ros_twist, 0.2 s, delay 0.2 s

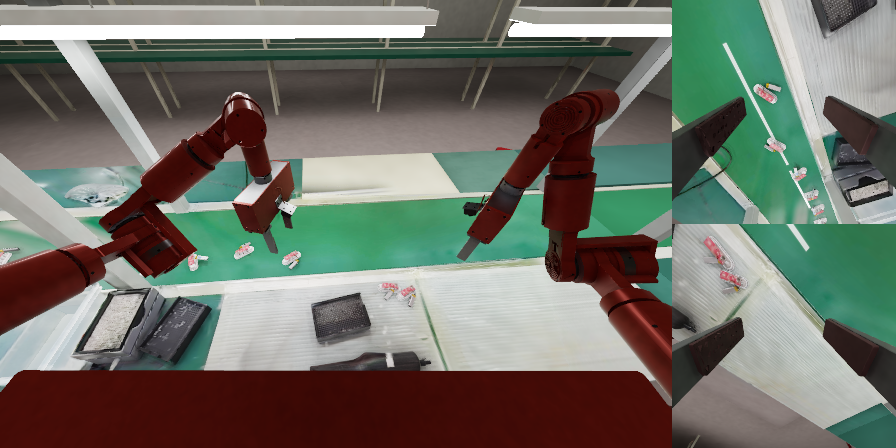R 450 -330 174, 0 1 -100, 75 -66 0, 82. L 483 136 160, -6 -5 -100, -96 27 4, 80. Base. Head 0 48. Camera 111 0 612, 68 -1 -74, 0 -100 1

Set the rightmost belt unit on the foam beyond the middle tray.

right_twist: {linear: {x: 0.000, y: 0.000, z: 0.000}, angular: {x: 0.00, y: 0.00, z: 0.00}}
right_gripper: {position: 0.080}
left_twist: {linear: {x: 0.048, y: -0.003, z: -0.098}, angular: {x: -0.11, y: 0.03, z: -0.66}}
left_gripper: {position: 0.080}
cmd_vel: {linear: {x: 0.000, y: 0.000}, angular: {z: 0.00}}
head: {pan: 0.00, tilt: 0.00}
